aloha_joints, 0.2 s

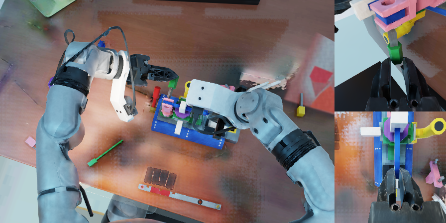R joints -84 -45 83 9 51 34 48, 305 -35 111, 1 45 -90, 100 -1 0, 6. L joints -76 39 -76 66 74 -66 44, 365 68 111, 23 -84 -48, 11 52 -85, 16. Camera 97 3 961, 22 6 -97, 26 -96 0
[-1.318, 0.686, -1.323, 1.158, 1.292, -1.145, 0.768, 0.19, -1.465, -0.788, 1.448, 0.158, 0.882, 0.601, 0.839, 0.07]

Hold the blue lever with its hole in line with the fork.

[-1.310, 0.694, -1.318, 1.140, 1.287, -1.142, 0.760, 0.00, -1.465, -0.788, 1.448, 0.158, 0.882, 0.601, 0.839, 0.03]
